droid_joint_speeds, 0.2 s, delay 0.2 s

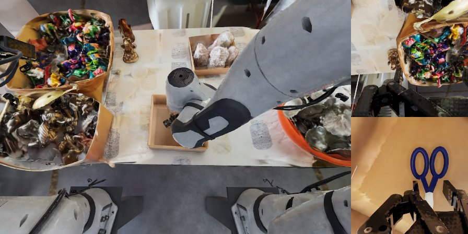R joints 17 15 21 -147 -20 161 21, 335 -17 14, 0 0 -100, -54 84 -1, 42. L joints 0 -64 10 -160 7 125 2, 349 364 400, 49 2 -87, 0 100 2, 88. Camera 70 0 701, 40 0 -92, 0 -100 1

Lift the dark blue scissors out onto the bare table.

[-0.04, 0.02, 0.04, 0.00, 0.07, 0.01, -0.07, 0.97, 0.00, 0.00, 0.00, 0.00, 0.00, 0.00, 0.00, 0.00]
